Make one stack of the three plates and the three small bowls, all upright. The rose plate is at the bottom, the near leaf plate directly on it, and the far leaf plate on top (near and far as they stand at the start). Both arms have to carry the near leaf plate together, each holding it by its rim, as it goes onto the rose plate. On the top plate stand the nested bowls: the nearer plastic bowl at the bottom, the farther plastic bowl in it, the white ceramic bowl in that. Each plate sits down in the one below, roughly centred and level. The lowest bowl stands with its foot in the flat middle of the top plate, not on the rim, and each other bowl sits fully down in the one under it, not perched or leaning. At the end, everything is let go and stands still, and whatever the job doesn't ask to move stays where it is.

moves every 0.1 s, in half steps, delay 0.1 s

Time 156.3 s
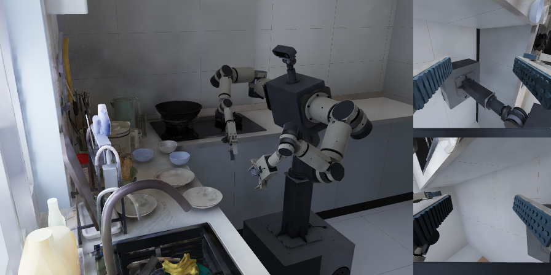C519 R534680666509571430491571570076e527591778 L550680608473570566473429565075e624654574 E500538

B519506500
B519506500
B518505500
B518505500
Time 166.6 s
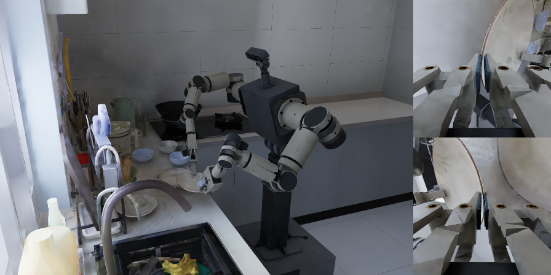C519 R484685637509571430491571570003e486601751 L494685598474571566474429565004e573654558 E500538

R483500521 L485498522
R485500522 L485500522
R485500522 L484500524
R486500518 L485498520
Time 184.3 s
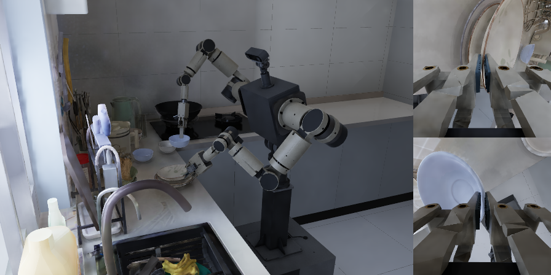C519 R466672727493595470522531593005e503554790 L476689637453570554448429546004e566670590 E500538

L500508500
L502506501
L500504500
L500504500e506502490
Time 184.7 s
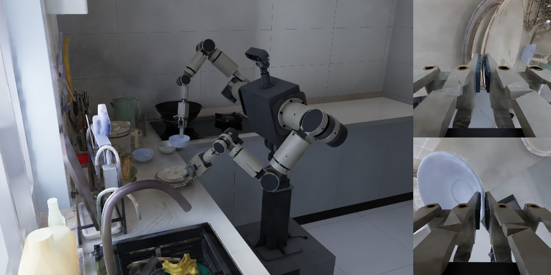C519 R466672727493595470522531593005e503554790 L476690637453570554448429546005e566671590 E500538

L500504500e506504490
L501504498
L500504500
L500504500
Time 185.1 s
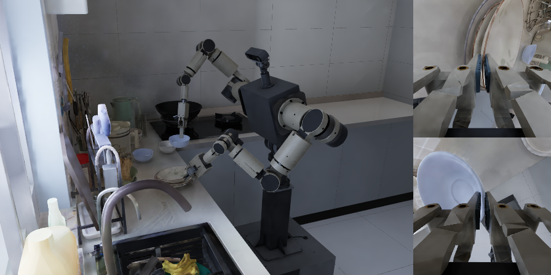C519 R466672727493595470522531593005e503554790 L476691637453570554448429546005e567671589 E500538

L500504500
L500504500
L500504500
L500506500
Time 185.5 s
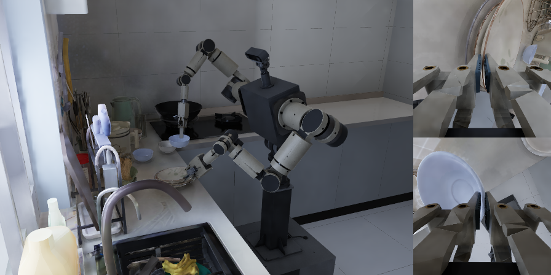C519 R466672727493595470522531593005e503554790 L475692637453570554448429546005e567671589 E500538

L502506501
L502504501
hold
hold
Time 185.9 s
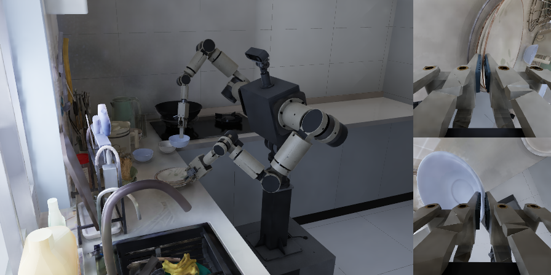C519 R466672727493595470522531593005e502554790 L476693637453570554448429546005e567672589 E500538

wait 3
L501500498500500500514
L501500498500500500509
L500500500500500500506
hold
hold
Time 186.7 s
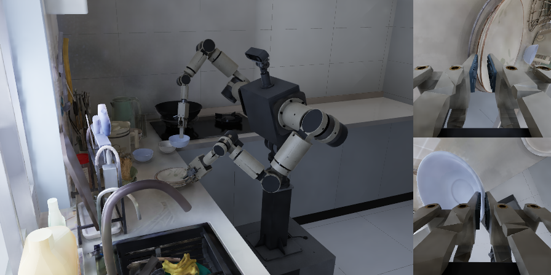C519 R466672727493595470522531593005e502554790 L476693637453570554448429546013e568672589 E500538

hold
L506492491
L512486486
L516478481
L520472478
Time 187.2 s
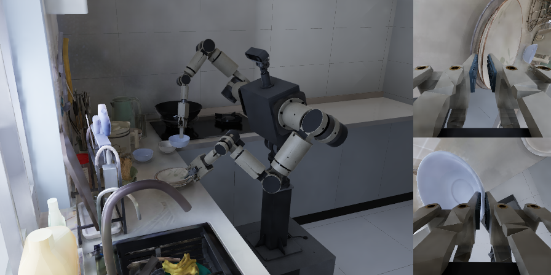C519 R466672727493595470522531593005e502554790 L478690635453570554448429547013e568672587 E500538

L509484489
L499496497
hold
hold
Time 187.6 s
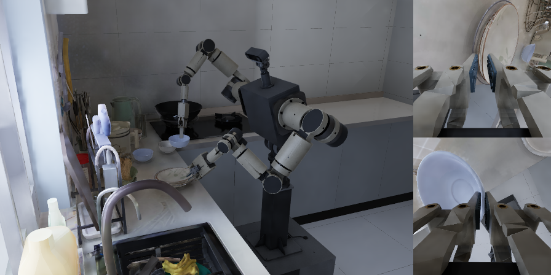C519 R466672727493595470522531593005e502554790 L479688633453570554448429547013e568671586 E500538

hold
L497504503500498500487
L493510508499498502487
L492512510500500500494
L492512510
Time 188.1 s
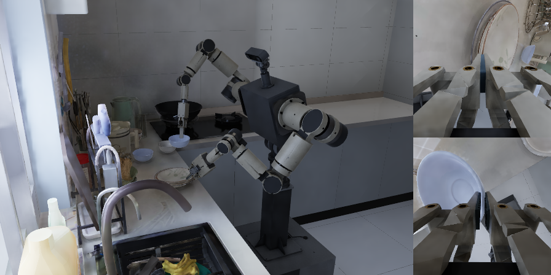C519 R466672727493595470522531593005e502554790 L478690634452570553447429546000e568672587 E500538

L493510508
L495508507
L496508505
L496508505
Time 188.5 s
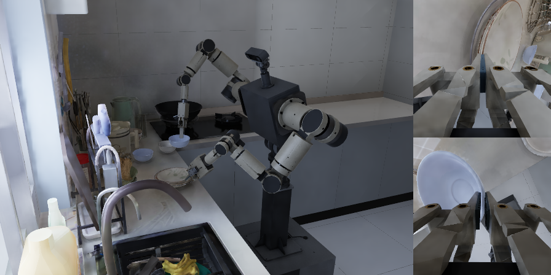C519 R466672727493595470522531593005e502554790 L477692636452570553447428546000e568672588 E500538

L496508505
L496510505
L497506503
hold
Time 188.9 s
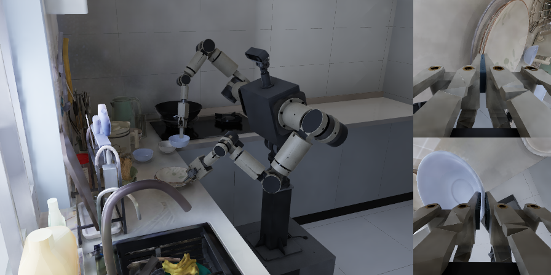C519 R466672727493595470522531593005e502554790 L476694637452570553447429546000e568672588 E500538

L512482487
L522464477
L533442461
L542426450
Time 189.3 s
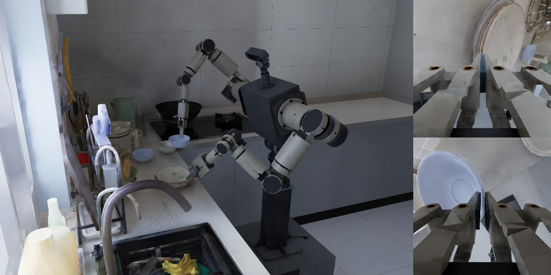C519 R466672727493595470522531593005e502554790 L481686632453570554447429546000e568671586 E500538

L521456470
L500492494
hold
hold
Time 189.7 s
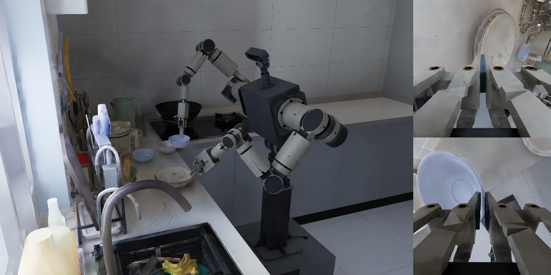C519 R466672727493595470522531593005e502555789 L484681628452570553447428546000e568669582 E500538

R494500498e500502496
R483504489502504501496e495506481
R469512477506508502496e490514459
R457516461507510503496e490522440
R455518445507512505496e490530427
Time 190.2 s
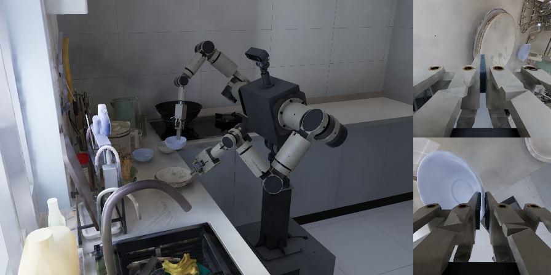C519 R458675720489596474528528592005e501559778 L484681628452570553448429546000e568669582 E500538

R458522427505512504496e492538419
R468522407503510503496e496548412
R485522393499510504496e503552413
R505520381497508503496e509554418
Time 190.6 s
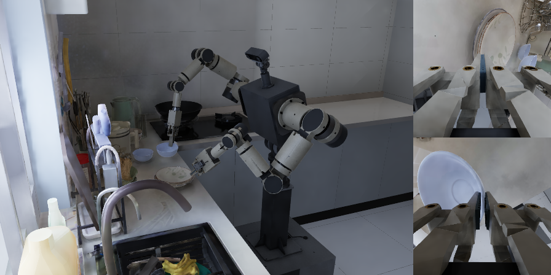C519 R452679699484596476535528589005e501569761 L484681628452570553448429546000e568669582 E500538

R522518375496504500496e514556422
R538516377493502497496e518554429
R549512388493502497496e521548442
R551508404493500497496e521540454
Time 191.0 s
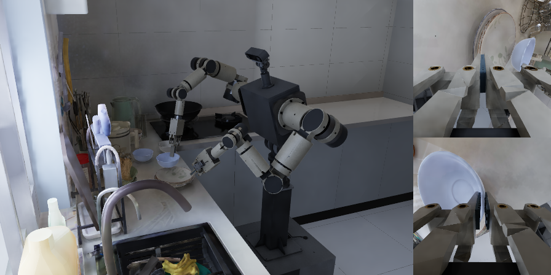C519 R459681675485595472538532587005e503578748 L484681628452570553448429546000e568669582 E500538

R544506427493500497496e517528468
R526502461e509516482
R510500487e502506494
hold
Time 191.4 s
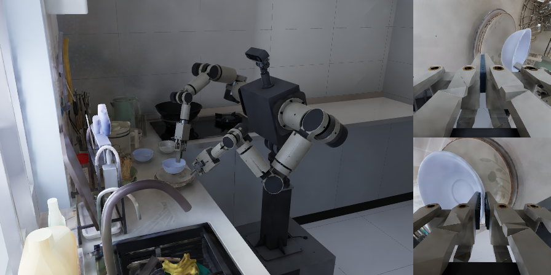C519 R466682665486594469538534586005e506583743 L484681628452570553447429546000e568669582 E500538

hold
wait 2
R500510500 L500500500500500500525
R500516500 L500500500500500500525
R501514503 L500500500500500500520
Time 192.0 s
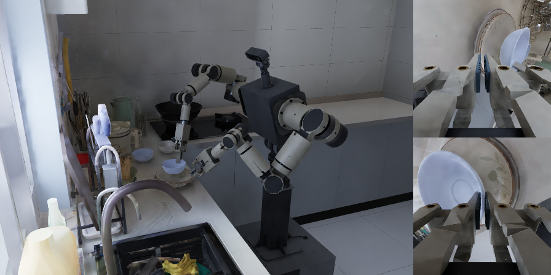C519 R466684665486594469539534586005e505584742 L484681628452570553447429546022e568669582 E500538

R499514502 L500500500500500500505
R500514500
R500514500
R500512500e485506505
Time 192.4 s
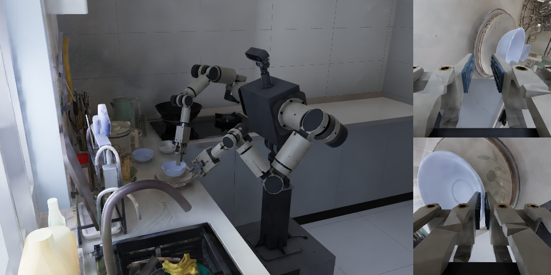C519 R466686665486594469539534586005e505585742 L484681628452570553447429546024e568669582 E500538

R500510500e484506507
R501508498
R500508500
R500508500
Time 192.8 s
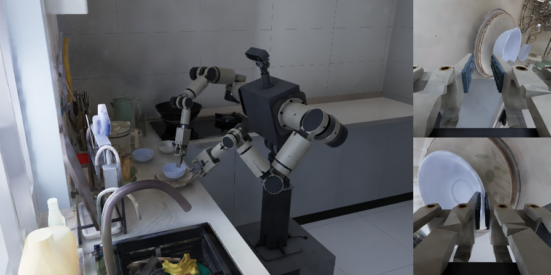C519 R466688665486594469538534586005e503586742 L484681628452570553447429546024e568669582 E500538

R499508502
R499506502
R500504500
R500504500
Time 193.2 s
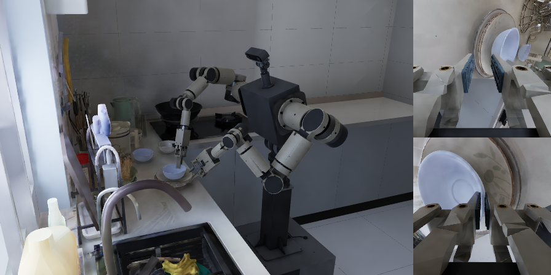C519 R466690665486594469538534586005e503587742 L484681628452570553447429546024e568669582 E500538

R500504500
R500506500
R499506502e487504506
R499504502e486504507
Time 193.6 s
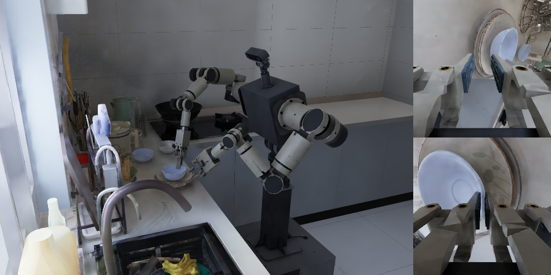C519 R466691665486594469538534586005e502588742 L484681628452570553447429546024e568669582 E500538

R501504498
R500504500
R500504500
R500506500
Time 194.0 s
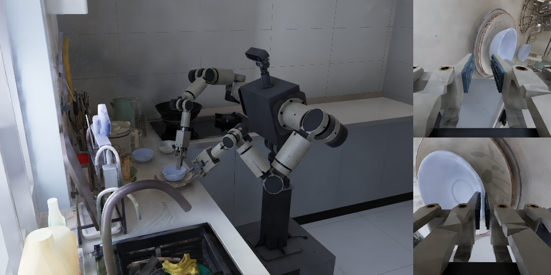C519 R466692665486594469538534586005e501588743 L484681628452570553447429546024e568669582 E500538

R500506500
hold
hold
hold
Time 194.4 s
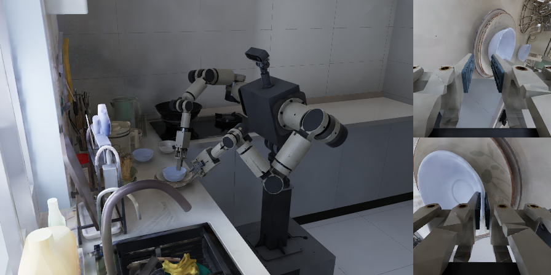C519 R466692665486594469538534586005e500589743 L484681628452570553447429546024e568669582 E500538

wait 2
R500500500500500500521
R500500500500500500521
R501492503500500500516
R502486505
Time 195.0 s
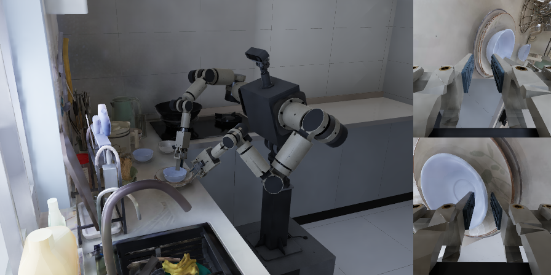C519 R466691665486594469538534586024e501586744 L484681628452570553447429546024e568669582 E500538

R506460513
R509438521
R502460512
R497490501e494494509
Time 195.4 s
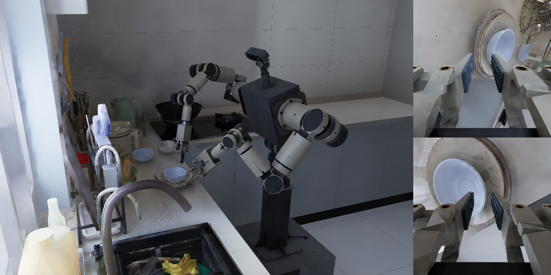C519 R467683668486594469538534586024e502581746 L484681628452570553447429546024e568669582 E500538

hold
hold
hold
hold
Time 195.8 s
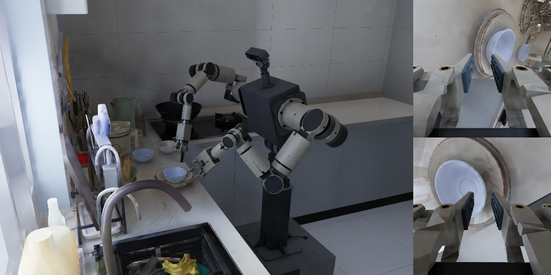C519 R467683668486594469539534586024e501580748 L484681628452570553447429546024e568669582 E500538

R468504530500510500500e490494513
R393514614504540500500e471480544
R327522713507574499500e455468579
R320520770503592499500e455460600
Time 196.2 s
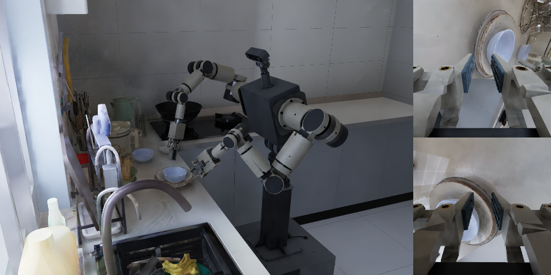C519 R445686693478595477563532570024e496577756 L484681627452570553447429546024e569669582 E500538

R365512767501588498500e464464598
R428506682501558498500e479478567
R476502570500522500500e494494526
R496500509
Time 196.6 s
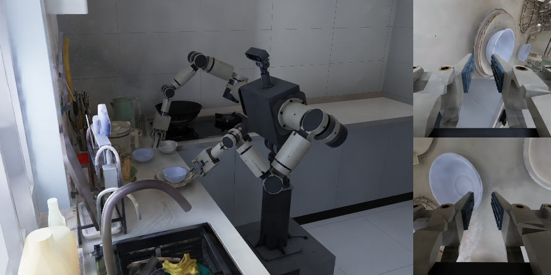C519 R426688733471595489588531535024e491572770 L483681628452570554448429546024e568669582 E500538

R501500498
hold
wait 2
R497508497
R493514495
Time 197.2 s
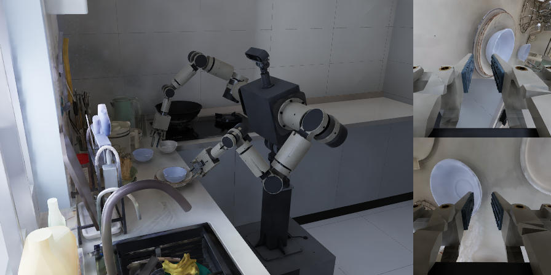C519 R426689733471595489588531535024e491572770 L483681628452570553448429546024e568669582 E500538

R493514495
R494512498
R494512498
R495512496
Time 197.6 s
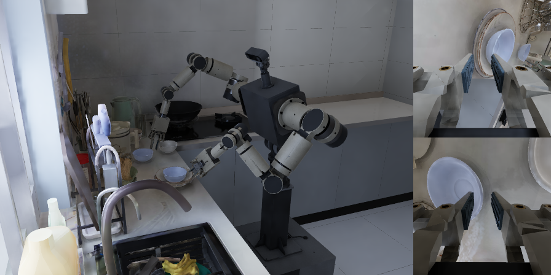C519 R425692732471595489588531535024e489574770 L483681628452570553448429546024e568669582 E500538

R497510497
R498510499
R498510499
R497508497
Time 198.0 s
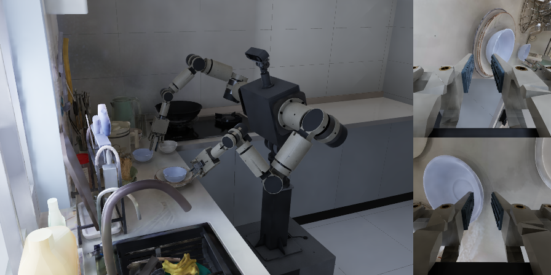C519 R424694732471595489588531535024e488576769 L483681628452570553448429546024e568669582 E500538

R497504497
R498504499
R498506499
R498506499
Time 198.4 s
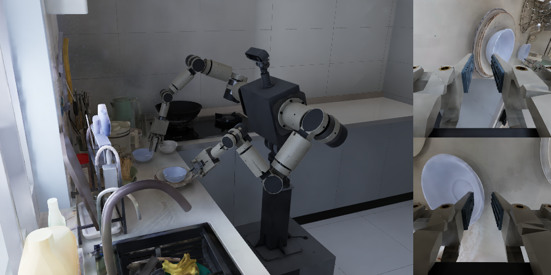C519 R424695732471595489588531535024e488577769 L483681628452570553448429546024e568669582 E500538

R500506500
R500504500
R499504497
R499504497
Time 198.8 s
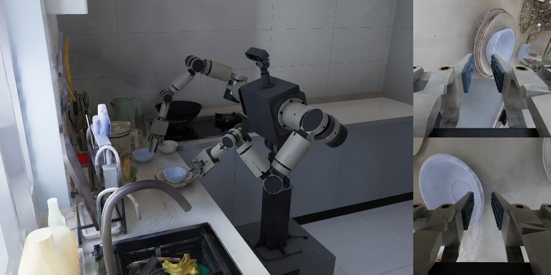C519 R423696732471595489588531535024e487578769 L483681628452570553448429546024e568669582 E500538

R498506499
R498506499
R499504497
R499504497
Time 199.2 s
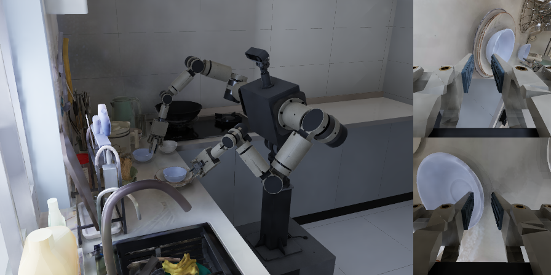C519 R423697732471595489588531535024e487579769 L483681628452570553448429546024e568669582 E500538

R500504500
R500504500
hold
hold
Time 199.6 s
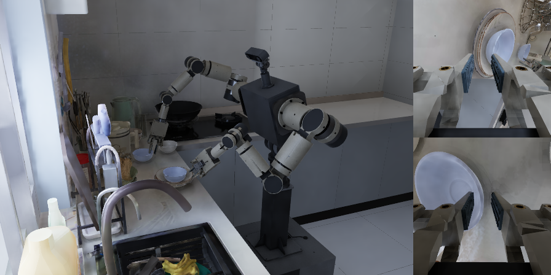C519 R423698732471595489588531535024e486579769 L483681628452570553448429546024e568669582 E500538

hold
hold
R499500497500498500476
R499500497500500500476
R500500500500500500487
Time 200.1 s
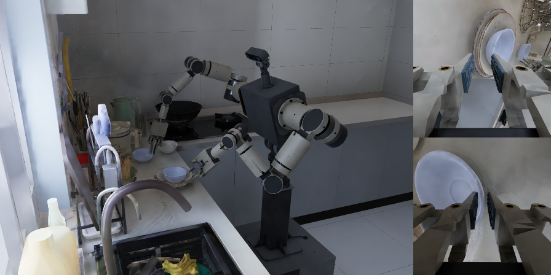C519 R423698731471595489588531535005e486579769 L483681628452570553448429546024e568669582 E500538

hold
hold
hold
R501484498
R501466498
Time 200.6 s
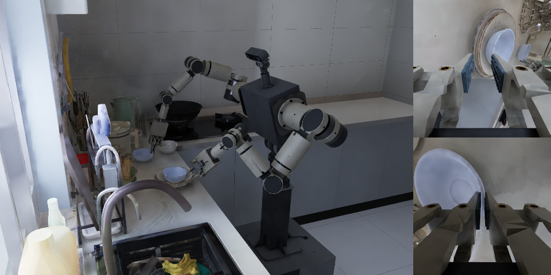C519 R423695731471595489588531536005e488577769 L483681628452570553448429546024e568669582 E500538

R507448488
R513436477
R524438456
R537444440
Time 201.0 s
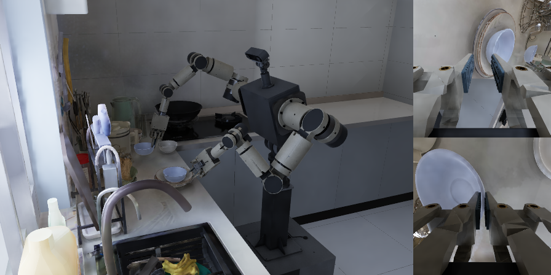C519 R428682724471595489588531536005e493572766 L483681628452570553448429546024e568669582 E500538

R520470465
R501494492
hold
hold
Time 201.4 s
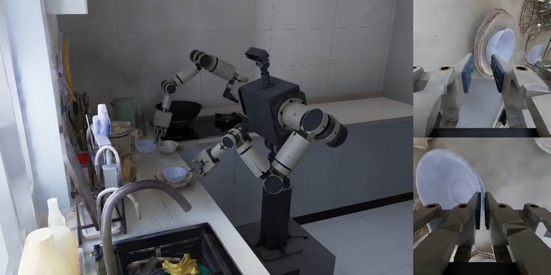C519 R430680720471595488587531538005e498571760 L484681628452570553448429546024e568669582 E500538

R514498465500488500497e504504489
R554496375499456504497e520514456
R611496288497426507497e539524425
R659498260495414507497e551532415
R672498291493422506497e553530426
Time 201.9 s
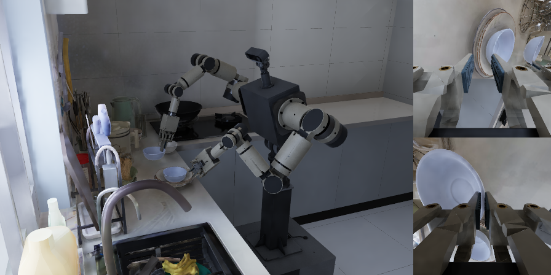C519 R457679676478593471554537576005e504575751 L484681628452570553448429546024e568669582 E500538

R625498371495448502497e538520455
R548500455498480499497e513508484
R507502492
R500500500
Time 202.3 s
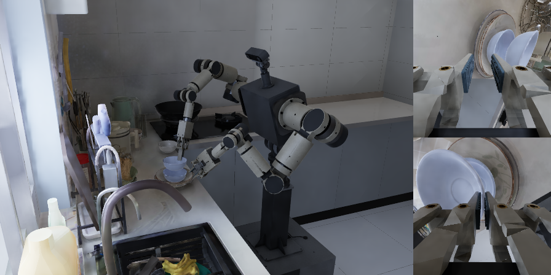C519 R468679665483592466541538583005e509578744 L484681627452570553447429546024e569669582 E500538

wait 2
R500508500
R500514500
R500514500
R500512500
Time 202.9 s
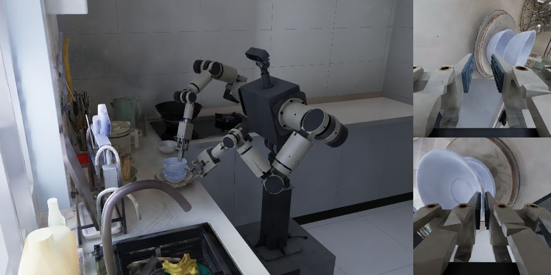C519 R468681664483592466541538583005e508579743 L484681627452570553447429546024e569669582 E500538

R499512502
R499512502
R500510500
R500508500
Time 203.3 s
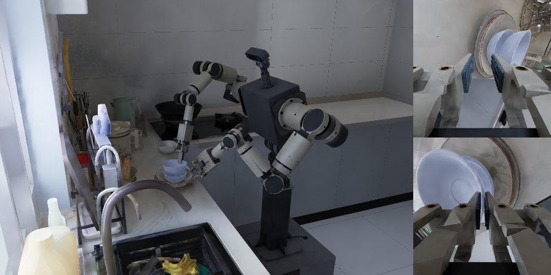C519 R468683664483592466541538583005e507580743 L484681627452570553447429546024e569669582 E500538

R499508502e486502507
R499508502e484502507
R503506499
R502506501
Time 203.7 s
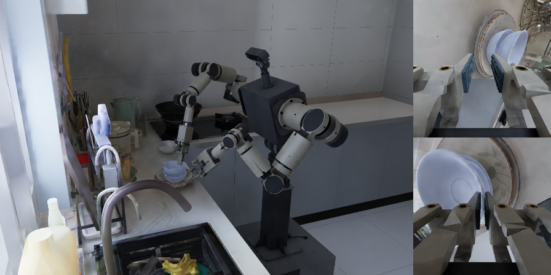C519 R468685665482592466540538583005e506581743 L484681627452570553447429546024e569669582 E500538

R500506500
hold
R499504502
R499504502
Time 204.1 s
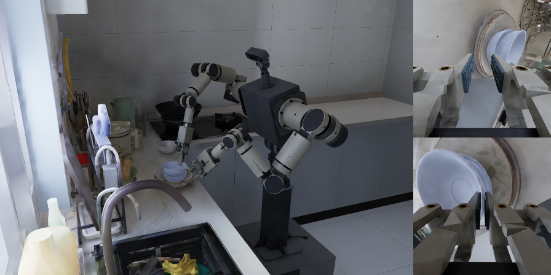C519 R468686665483592466541538583005e505582743 L484681627452570553447429546024e569669582 E500538

R500504500
R500506500e487504505
R499506502e486504507
R500504500
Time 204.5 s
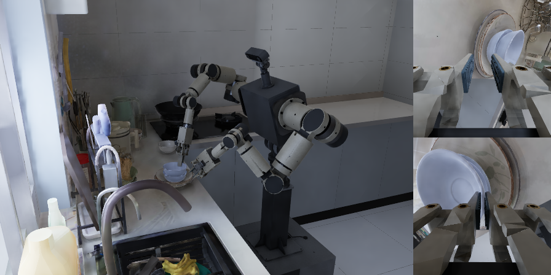C519 R468687665483592466540538583005e504582744 L484681627452570553447429546024e569669582 E500538

R500504500
R500504500
R500504500
R500504500
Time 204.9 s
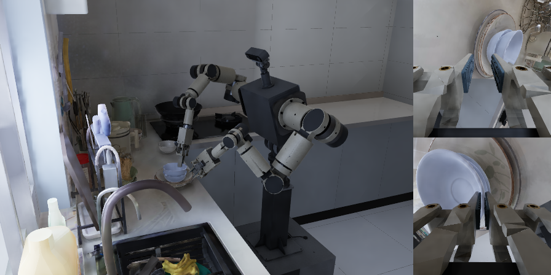C519 R468688665483592466541538583005e503583744 L484681627452570553447429546024e569669582 E500538

hold
hold
hold
hold
R499498502500500500522
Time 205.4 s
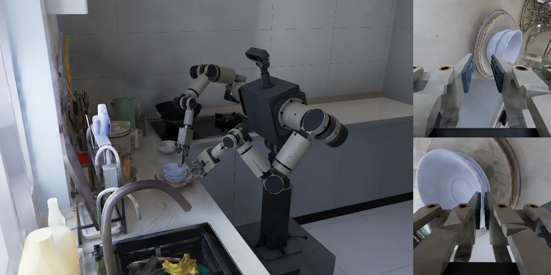C519 R468688665483592466541538583005e503583744 L484681627452570553447429546024e569669582 E500538

R501498503500500500522
R503492503500500500516
R502486505
R505462513
